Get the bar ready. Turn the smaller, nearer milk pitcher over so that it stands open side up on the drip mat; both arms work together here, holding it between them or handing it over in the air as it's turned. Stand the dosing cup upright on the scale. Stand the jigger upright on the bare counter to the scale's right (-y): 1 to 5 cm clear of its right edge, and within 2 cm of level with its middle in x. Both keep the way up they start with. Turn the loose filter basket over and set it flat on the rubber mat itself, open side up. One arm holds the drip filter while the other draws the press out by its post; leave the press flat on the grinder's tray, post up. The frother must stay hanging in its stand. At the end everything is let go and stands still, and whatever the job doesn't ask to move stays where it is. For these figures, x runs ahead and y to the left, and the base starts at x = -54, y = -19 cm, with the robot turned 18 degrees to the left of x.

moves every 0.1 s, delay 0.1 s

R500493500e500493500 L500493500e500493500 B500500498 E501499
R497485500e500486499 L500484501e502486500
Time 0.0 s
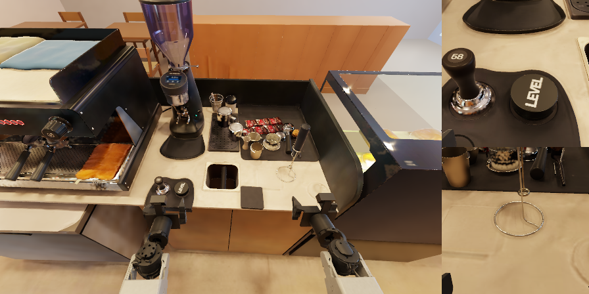C548 R577659324500535594600500500089e573648164 L453661323499536593600500501089e460647164 E500549

R498479500e500480499 L500477501e502480500
R499477499e500478499 L500475501e501478500
R498476500e500478499 L500475501e501478500
R498477500e500478500 L499475501e501478500
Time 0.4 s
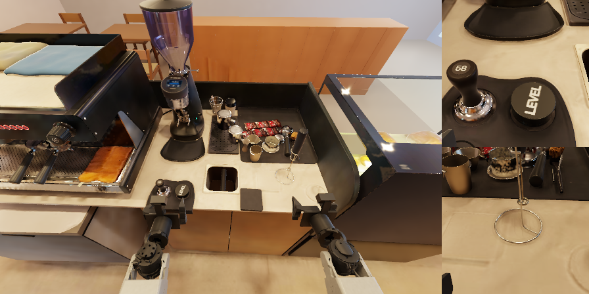C548 R576654326499535594600500501089e572643166 L452656324499537593600500501089e459643165 E500549

R498478499e500477499 L499476500e501478500
R498477499e500477499 L500476500e500478500
R498477500e500477500 L500477500e500478500
R498477500e500477500 L500477500e501478500
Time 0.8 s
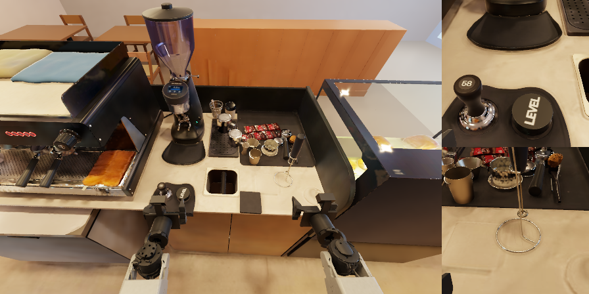C549 R577654323500535594600500500089e573643164 L453656322499537593600500501089e460643163 E500549

R498477500e500477500 L500476501e501478500
R499477499e500477499 L500476500e500478500
R499477499e500477499 L500476500e500478500
R498480500e500481500 L500480500e500481500
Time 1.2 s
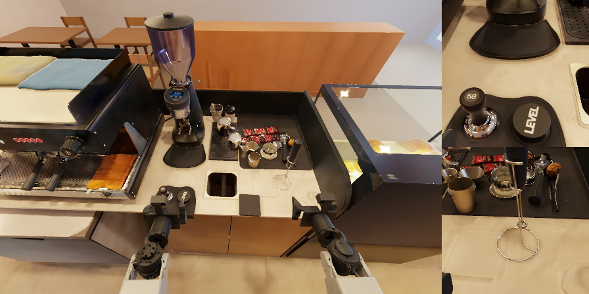C548 R573652327499535594600500501089e571641168 L450654325499537593600500501089e458641166 E500549

R498487500e500487500 L500487500e500488500
R498494499e500492499 L500493501e501493500
R498496499e500495499 L500497500e501496500
R498498500e500498500 Le501498500
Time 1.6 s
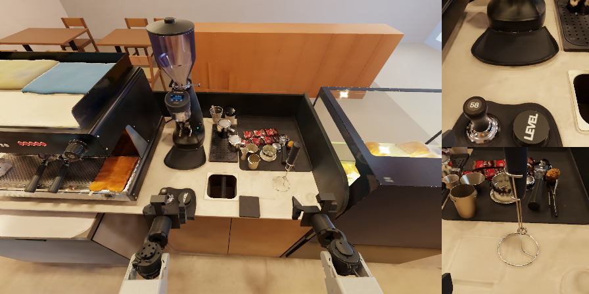C548 R574653327500535594600500500089e570643168 L450655326499536593600500501089e457642167 E500549

R499498500e500498500 Le500499500
R499498499
R498498500
R499499500
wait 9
R499498501e501499501
R496496503500499500500e503500503
R492493506501497501500e506501506
R487490510502495502500e510503510
R483487513502494502500e513504514
R479484516502493501500e516505518
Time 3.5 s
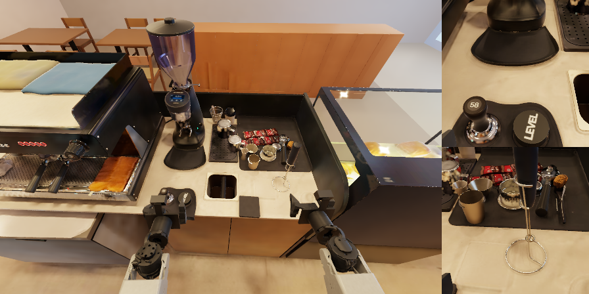C548 R571651330496533594600502504089e573644170 L450655326499536593600500501089e457642167 E500549

R475482517503492501500e519505521
R474480518503490502500e522505523
R472479517503489502500e524505526
R471478517502489501500e526504529
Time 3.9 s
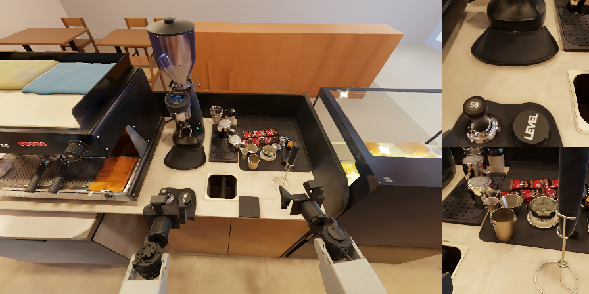C548 R560644336483529594599504516089e580646178 L450655326499536593600500501089e457642167 E500549

R468478516502488500500e528503531
R468477515502487500500e530501533
R469478513502487500500e531499534
R470479511502487499500e532497536
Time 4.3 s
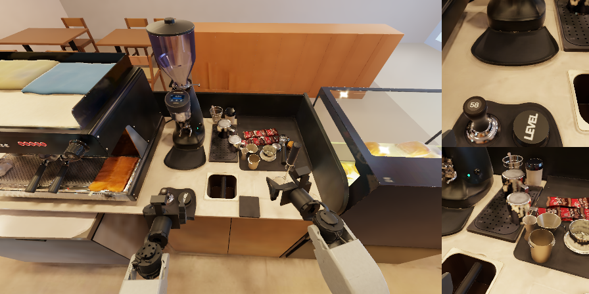C548 R547636342466527590594506533089e590647190 L450655326499536593600500501089e457642167 E500549

R470480508501487498500e533495536
R472482506501486497500e534493537
R475483505500486497500e534490538
R479486504499487496500e534488538
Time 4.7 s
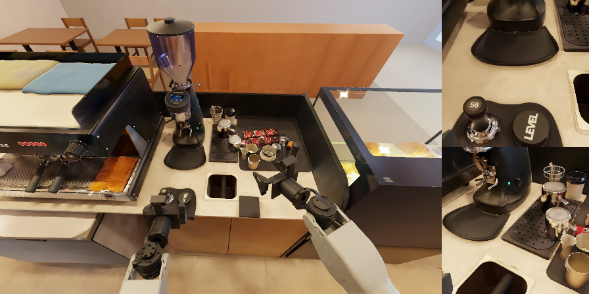C548 R533630344450526582586505551089e603646203 L450655326499536593600500501089e457642167 E500549

R481488502499488495500e534485537
R484490500499488495500e533483535
R487493499498489495500e533481533
R492495499498490494500e532479532
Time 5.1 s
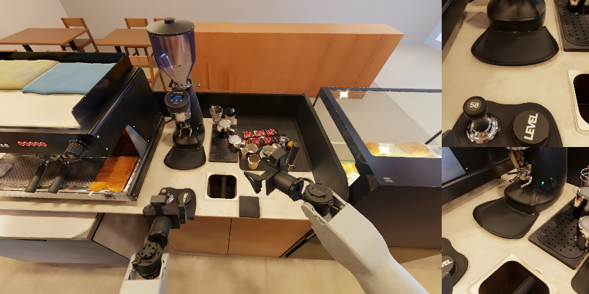C548 R524626343437531571575502566089e615641217 L450655326499536593600500501089e457642167 E500549

R495497498498491493500e531477530 L500498501
R499498498497492493500e530476528
R501500498497492493500e528475526
R505500499497493493500e526475523
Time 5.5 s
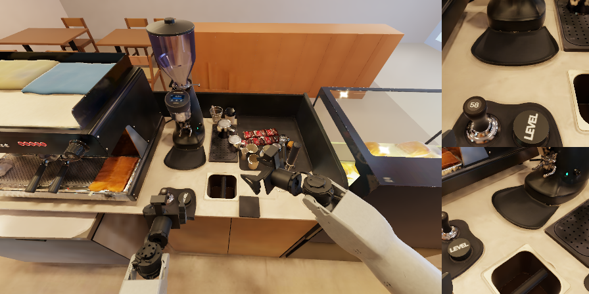C548 R521626341431539561566500575089e627632228 L451655326499536593600500501089e457642167 E500549

R508501499497494493500e524475520
R509501499497495494500e523475518
R509502499497496494500e521476516
R511502499497497494500e518477514
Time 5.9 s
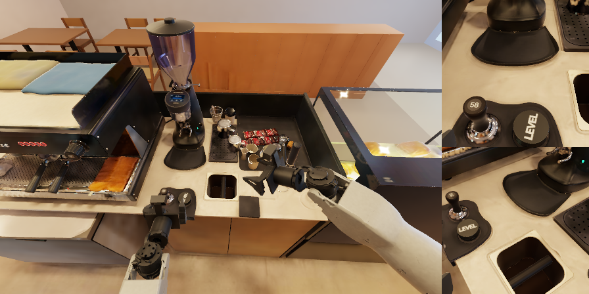C548 R522627340429547553560499580089e636624236 L451655326499536593600500501089e457642167 E500549

R511501499497497495500e516479511
R511501500497498495500e514481509
R510501500497498496500e511484508
R508500500498499497500e509487506
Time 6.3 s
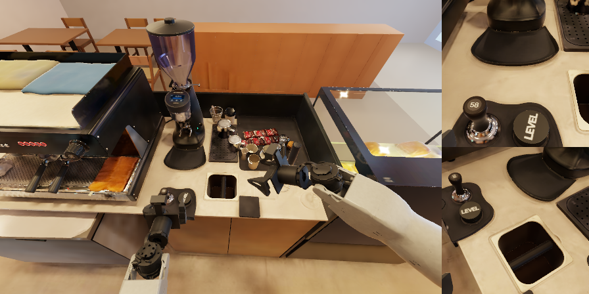C548 R526628339431554548556499583089e642617239 L451655326499536593600500501089e457642167 E500549

R506500500e507490504
R504501500499499498500e504493502
Re501497501
hold
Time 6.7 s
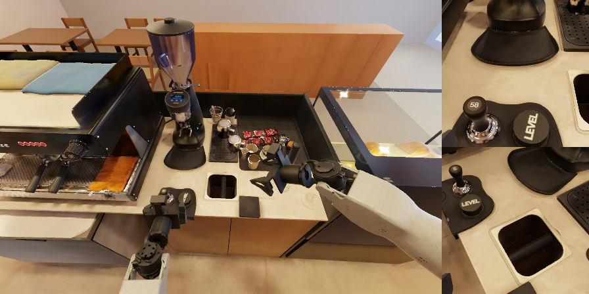C548 R528628339431556546555499583089e644614241 L451655326499536593600500501089e457642167 E500549

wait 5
B504498501
B509497501
B514495502
B517494502
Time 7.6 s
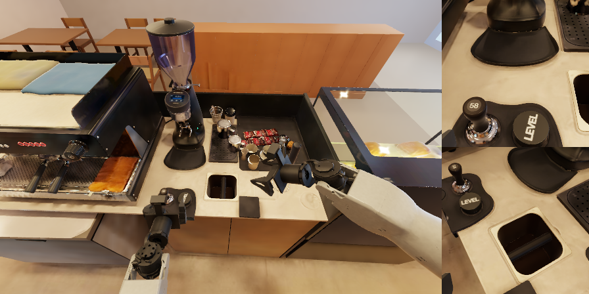C548 R528629339431557546555499584089e644613242 L451655327499536593600500501089e457642168 E500549

B518493502
B518493502
B518493502
B519493502
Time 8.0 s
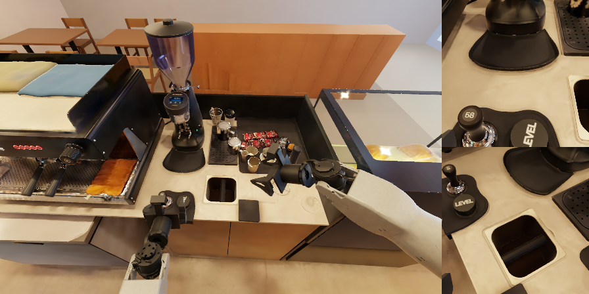C548 R532633337431557545554499584089e648617240 L454659325499536593600500501089e462646165 E500549

B519493502
B519493502
B519493502
B518493502
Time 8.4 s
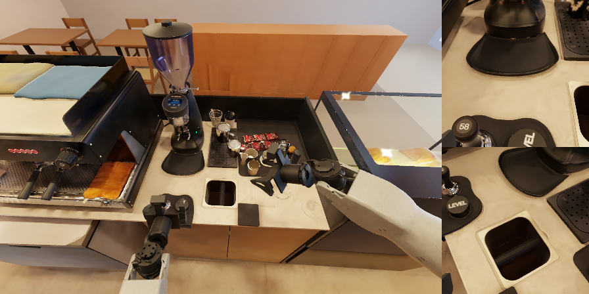C548 R528627339431557545554499584089e645612242 L451654326499536593600500501089e459641167 E500549

B518493502
B518493502
B518493502
B519493502
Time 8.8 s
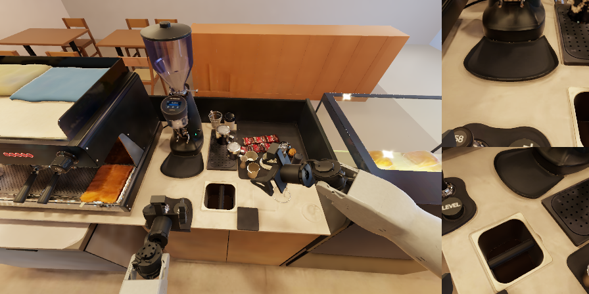C549 R534631336431557545554499584089e651616239 L457658323499536593600500501089e464645164 E500549

B519493502
B519493502
B519493502
B518493502
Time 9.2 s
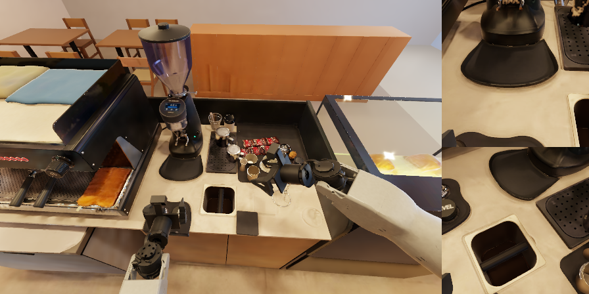C549 R530629338431557545555499584089e647613240 L453655325499536593600500501089e460642166 E500549

B518493502
B518493502
B518493502
B519493502
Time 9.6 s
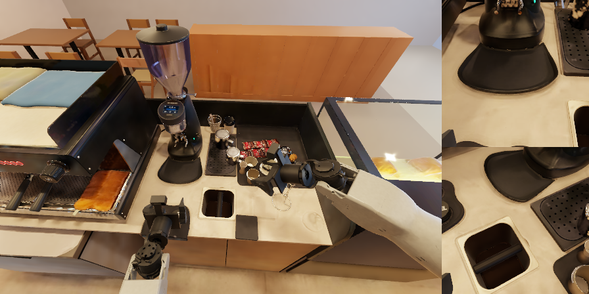C549 R528630338431557544554499584089e645615242 L451657324498536593600500502089e460644165 E500549

B519493502
B519493502
B519493502
B518493502
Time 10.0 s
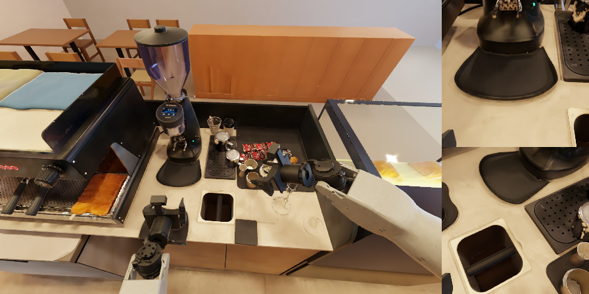C548 R528629340431557545555499584089e645614243 L451656327499536593600500501089e458643168 E500549

B518493502
B518493502
B518493502
B519492502
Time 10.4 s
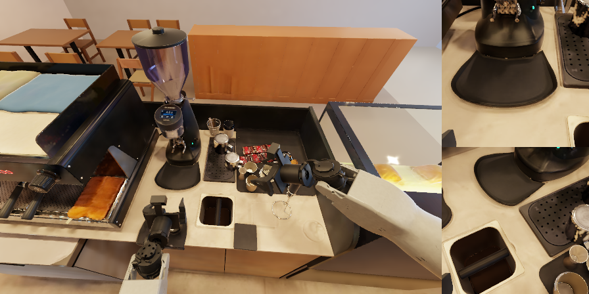C549 R529632342431557545554499584089e647617245 L452659328498536593600500502089e461646169 E500549

B519492503
B519493503
B519493502
B518493502
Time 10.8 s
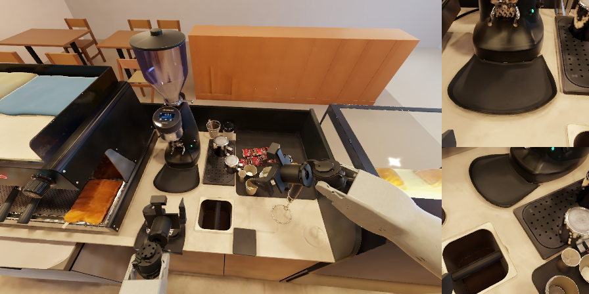C549 R532630340432557546555499584089e648615242 L454657327500536593600500500089e461644168 E500549

B518493502
B518493502
B518493502
B519493502
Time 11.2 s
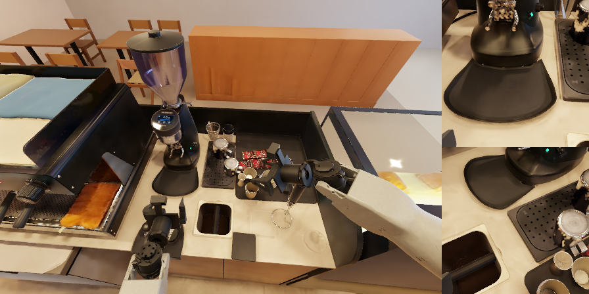C548 R533633337431557545554499584089e650617241 L456659324498536593600500502089e464646165 E500549

B519493502
B519493502
B519493502
B518493502
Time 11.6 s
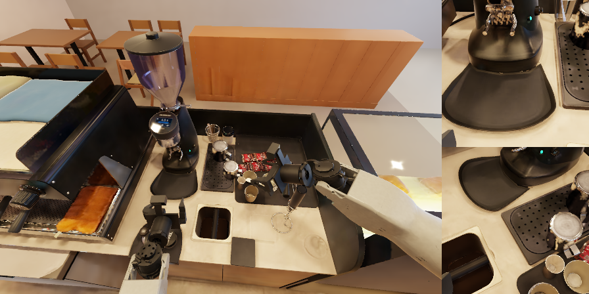C548 R528631338431557545554499584089e645615241 L451657325499536593600500501089e459644166 E500549

B518493502
B518493502
B518493502
B519493503
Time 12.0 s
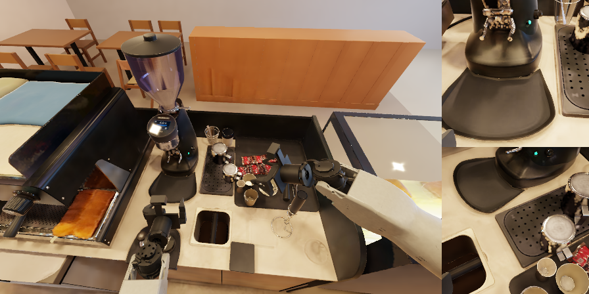C548 R527631338431557545554499584089e644616242 L449658325498536593600500502089e458644166 E500549

B519492503
B514494502
B509496501
B505497500
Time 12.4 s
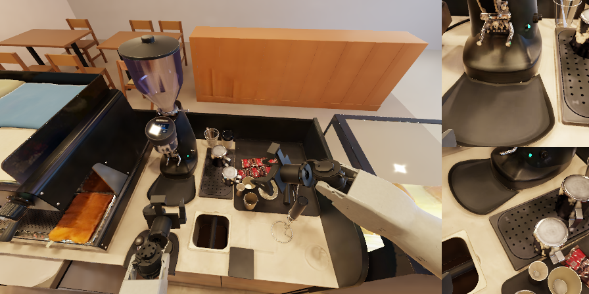C548 R533629334431557545555499584089e650614236 L456656321499536593600500501089e463643162 E500549

hold
hold
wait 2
R496507509499495495500 L514502499498507501500
R493515518497490489500 L529504499495514502500
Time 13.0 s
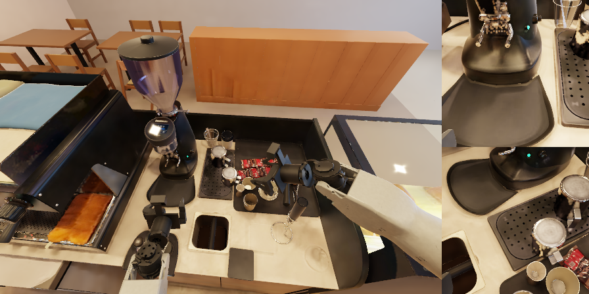C548 R533630333431558544554499584089e649614237 L457656321500536593600500500089e462643162 E500549

R492516529497488486500e490482552 L536505500494518503500
R490512534498487486500e487476559 L531503501495517504500
R490515537498485483500e484471564 L530502502496517503500
R489520539497483481500e479468569 L530504502496517503500
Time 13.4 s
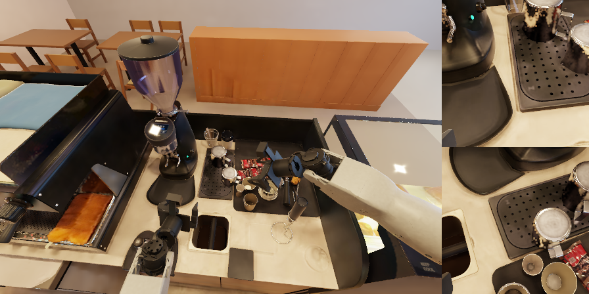C548 R531636339435568534543496590089e647610249 L471659320521544588597501477089e452643165 E500549

R488522542496482479500e474464575 L532505501495517503500
R488524546496480477500e468459579 L531504502495517504500
R488526549496479475500e462455583 L531503502495517504500
R488527552495477474500e454452585 L530503503496517504500
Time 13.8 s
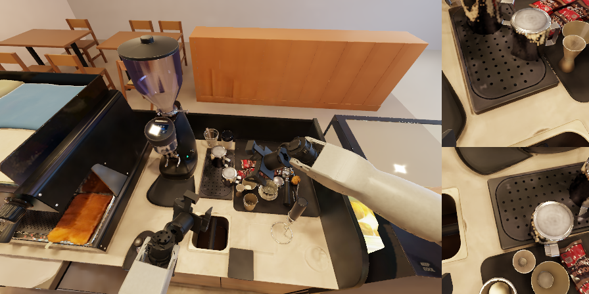C548 R528643345440577523530495595089e642605262 L485662320540551576588500453089e441644173 E500549

R487528554495476472500e447449587 L530503503496516503500
R487529557495475471500e439447587 L530504503496516503500
R487529559495474470500e431446586 L523502503497513503500
R487529560495474469500e423447583 L514500504498509503500
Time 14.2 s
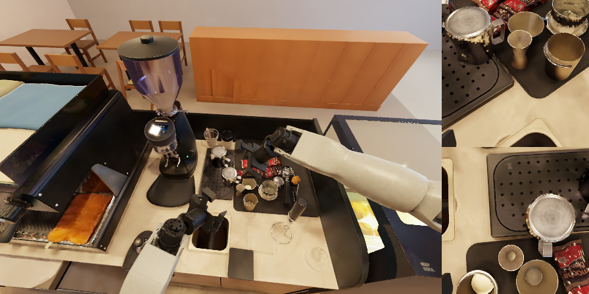C548 R524651353451586511515496599089e633598277 L500664319555557561575499434089e432645184 E500549

R487535552497478473500e427460568 L504498504499504502500
R486540544498482478500e432475553 L500499503
R487532532500488485500e447486535
R489521520500493492500e464494520
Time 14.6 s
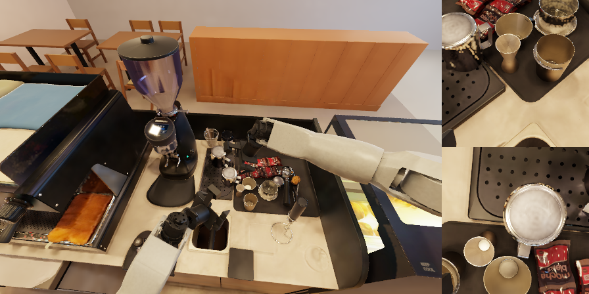C548 R521662364469595500496498600089e619591292 L502664320557559557571499430089e429646189 E500549

R491510506500497498500
R496505498
R501503500
R501501499
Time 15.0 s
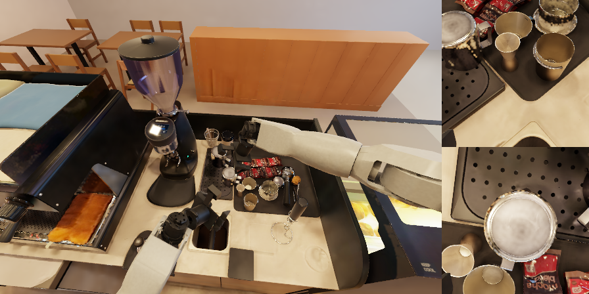C548 R518667367474596499492499600089e610591296 L502664320557559557571499430089e429646189 E500549

hold
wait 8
R492519500500503499500
R484539500500507499500
R480547496499506499500
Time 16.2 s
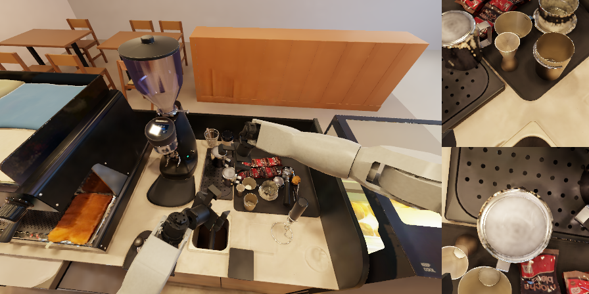C548 R518671370474596501495497600089e609593296 L502664320557559557571499430089e429646189 E500549

R480546489497504500500
R486530494
R492518499
R496507502
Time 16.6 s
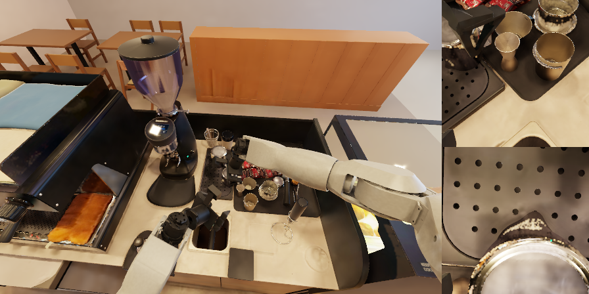C548 R511688366474597499500501600089e600602294 L502664320557559557571499430089e429646189 E500549

R499502503
R498500501501500500474
R499498502501500500474
R499498501500500500487
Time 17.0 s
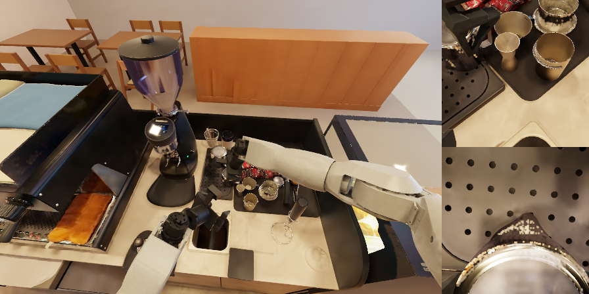C548 R512689367474597500500500600075e599602294 L502664320557559557571499430089e429646189 E500549

R499498500500500500490
R499498501500500500490
R500498501500500500490
R499498501
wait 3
R500482500 L498492501500500492500
R500466500 L497485501501500483500
R500457497497502504490 L494482503501498480500
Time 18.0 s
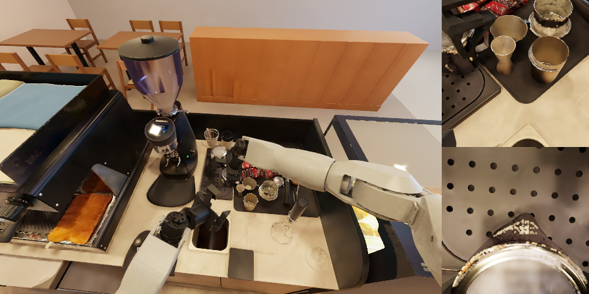C548 R511687366475597500500500600074e600602294 L501662321561555557570495429089e430646189 E500549

R501454500496504508490 L498487499499499480500
R504460494494506511490 L503485497499500478500
R506467487492507513490 L499484500500499479500
R505469484490507514490 L496484501500499480500
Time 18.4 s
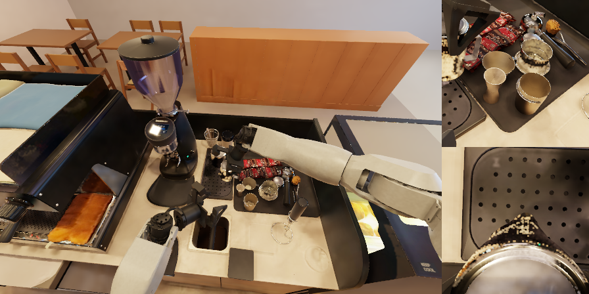C548 R509669365462592496505507600074e607598293 L499655321574535557566475429089e435646185 E500549

R505473482490507513490 L498484500500499480500
R504471483490507514490 L497484501500499479500
R502468483490507515490 L497484501500499479500
R503469484491507514490e523501486 L497485502500498480500
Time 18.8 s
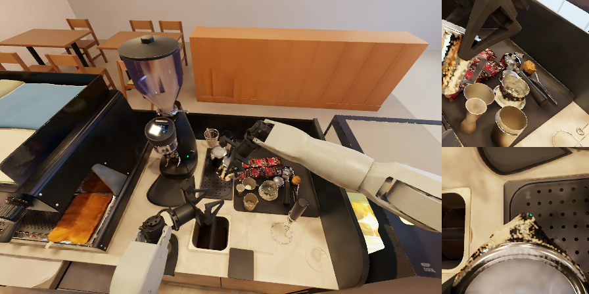C548 R509656358442581488511522597074e616601288 L498649322581512557556458429089e442648183 E500549

R503470484491506514490e522500486 L497484501500498479500
R504467485491506514490 L497483501500499479500
R503465486491507514490 L496484502500499479500
R502469482490506514490 L495483502501499480500
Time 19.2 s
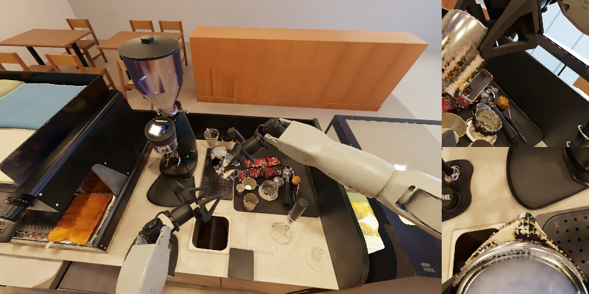C548 R510642353425565486514536592074e624603282 L497642322581489558542443429089e451649182 E500549

R501472481489506514490 L496483502500498480500
R501471482490506514490e518502483 L496482503500498479500
R501469482490506514490e519499484 L496482503500499479500
R504465485491506514490 L496483503500499479500
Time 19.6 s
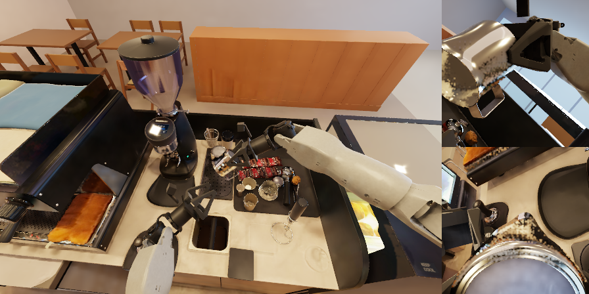C548 R509631347412546485514553584074e629607274 L495635322574466559525434430089e460650182 E500549

R503463486492506515490 L495482503501499479500
R501467483491506515490 L495482503501499479500e515499503
R500472480490505515490e515502481 L496482503500499479500e510499502
R500478484492504512490e515496487 L497486502500499485500
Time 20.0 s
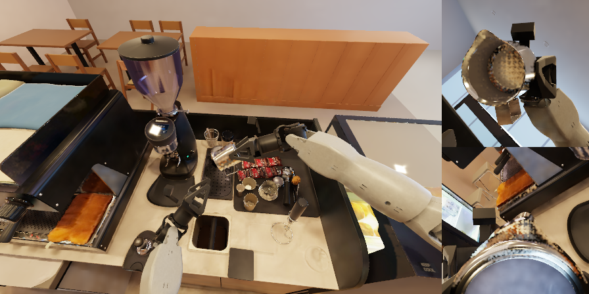C548 R510616342404525490509565576074e634609267 L493628323559445559505430429089e469650183 E500549

R503481491496503507490 L496491502500499490500
R503485498499502504490 L497495502500499494500
R501491498 L500496501e496499500
R500497498 L499497501e492499500
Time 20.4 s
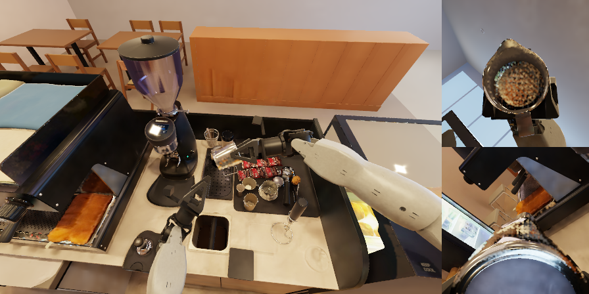C548 R510611339402516493506570572074e638609264 L492625324552438559497429429089e471650184 E500549

R499496498
R499496498 L497499501
R500497499 L498499501
R500498500
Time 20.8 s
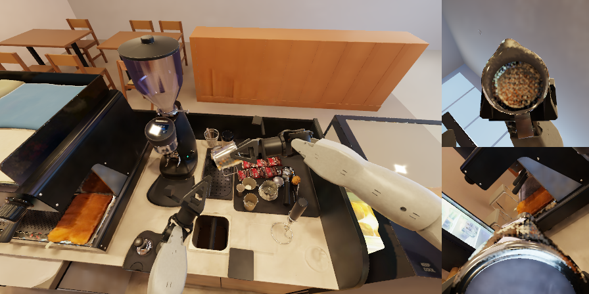C548 R510611338402516492505570572074e638609264 L492625324551438559496430429089e470650184 E500549

R500498500
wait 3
L512487514
L523474528
L527466531e502504532
L525466527e497504530
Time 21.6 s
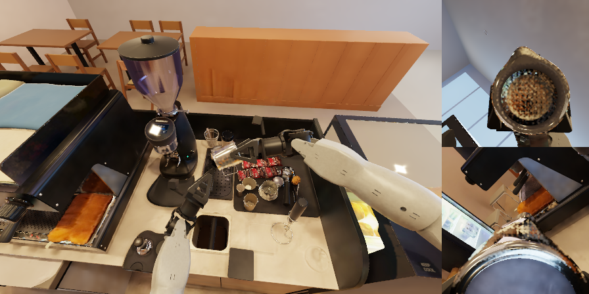C548 R510611338401515492505570572074e638609264 L497621331551439561497428430089e471651189 E500549

L516477517
L505486512
L502493506
L502495503e485500505
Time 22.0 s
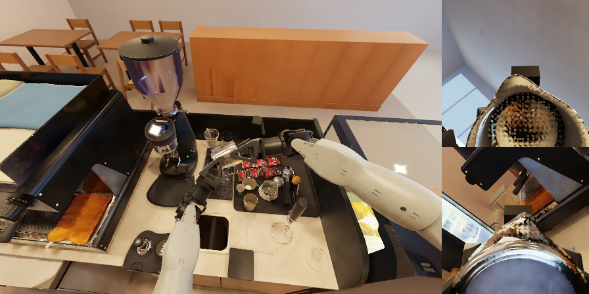C548 R510611338401515492505570572074e638609264 L504613338552438559497429429089e471652197 E500549

L501497501500500499467e484500503
L501499499501501501467
L497500500500500501481
L498499500500500500488
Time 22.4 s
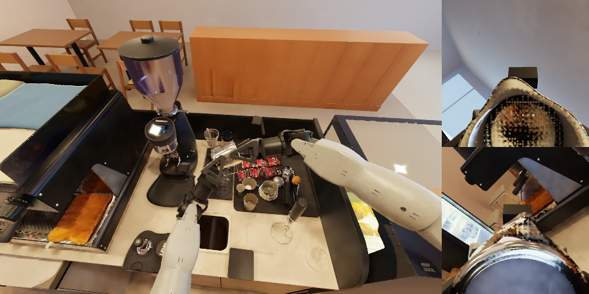C548 R510611338401515492505569572074e638609264 L505612338551437559495430429069e468653198 E500549

L498499500500500500488
L499499500500500500488
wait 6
R500499500500500500517
R500499500500500500517
R521499503501499499513 L486506498500501503490
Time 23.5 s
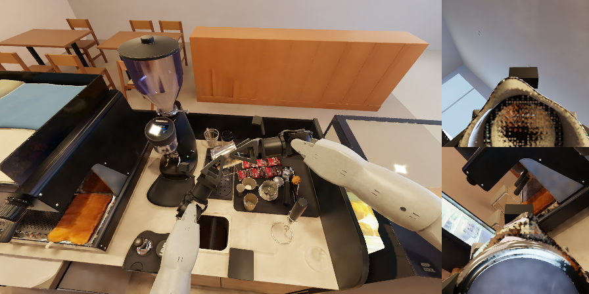C548 R510610338401514492504570572082e639608263 L504612338551438559496429429069e467653198 E500549

R541501506502499498500e526474494 L476513494500502505490e469498496
R544511511506495494477e524469502 L478520501500502512490e459498503
R538518518511492490477 L488523507501503518490
R526522519513491488488 L501521509501505520490
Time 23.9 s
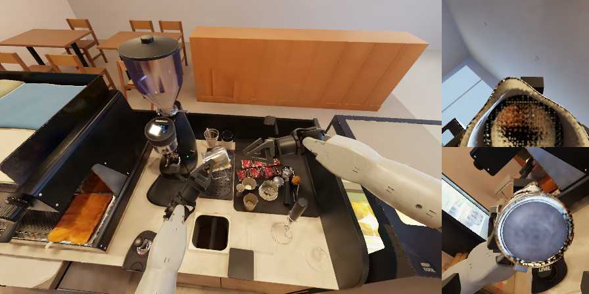C548 R523612339403519485501566575072e645601263 L496619338559444558502429430069e457652198 E500549

R520523513513489490500 L503513509502506518490
R520524513513489490500 L500512510502505518490
R522525516513490489500 L499516510502505519490
R523523516513490489500 L499517510502505519490
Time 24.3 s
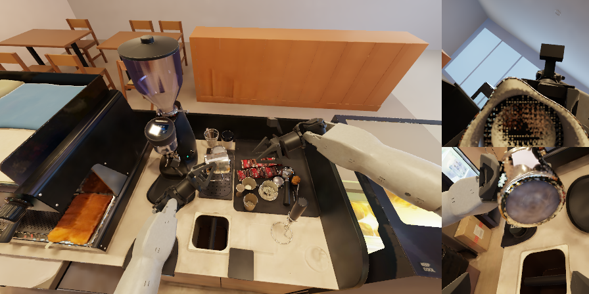C548 R532623343410536474496552585065e644595269 L497627342575461553517433428069e443651205 E500549

R522522516513489490500 L499516510502506518490
R521523515512489490500 L499515511502506518490
R521524515512489490500 L498515511502505519490
R521524514513489490500 L498515511502505519490
